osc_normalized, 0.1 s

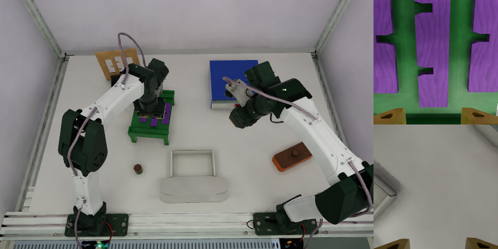R 282 -154 217, 32 29 -90, 67 -74 0, 31. L 350 130 114, 10 -1 -99, -10 -100 0, 33. Camera -168 6 954, 50 0 -87, -1 -100 -1

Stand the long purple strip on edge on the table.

[0.000, 0.000, 0.000, 0.000, 0.000, 0.000, 0.35, -0.003, 0.001, -0.036, 0.003, 0.032, 0.001, 0.30]
